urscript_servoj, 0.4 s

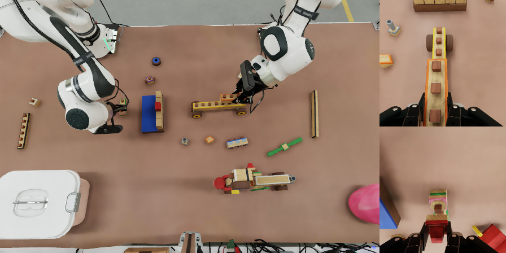R joints -5 26 26 -116 0 111 19, 407 -338 79, -53 -2 -85, 6 -100 -1, 31. L joints -30 2 -4 -147 -72 154 119, 388 217 124, 4 -54 -84, -100 -5 -2, 32. Camera 830 28 933, -35 -2 -94, 0 100 -2
servoj([-0.0898, 0.4598, 0.4497, -2.0316, -0.0061, 1.9330, 0.3251]) # right
rq_move(167) # right
servoj([-0.5279, 0.0421, -0.0731, -2.5709, -1.2615, 2.6926, 2.0784]) # left
rq_move(163) # left

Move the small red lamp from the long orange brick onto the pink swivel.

servoj([-0.0868, 0.4820, 0.4462, -2.0407, -0.0138, 1.9628, 0.3196]) # right
rq_move(255) # right
rq_move(255) # left
